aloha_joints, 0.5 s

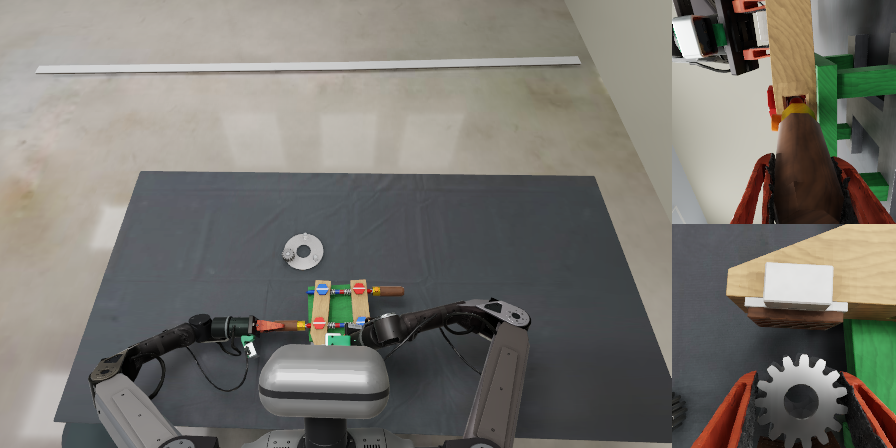R joints 19 148 -42 -31 -67 16, 273 -27 118, 0 50 -87, 100 -2 -1, 43. L joints 2 129 -88 -91 50 -128, 347 150 110, 0 -100 1, 13 -1 -99, 29. Camera 52 -24 1212, 50 1 -87, -1 -100 -2
[0.037, 2.256, -1.544, -1.581, 0.867, -2.233, 0.29, 0.331, 2.581, -0.741, -0.538, -1.173, 0.278, 0.43]

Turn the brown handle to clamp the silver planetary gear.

[0.031, 2.265, -1.558, -1.572, 0.875, -1.292, 0.00, 0.331, 2.581, -0.741, -0.538, -1.173, 0.278, 0.00]
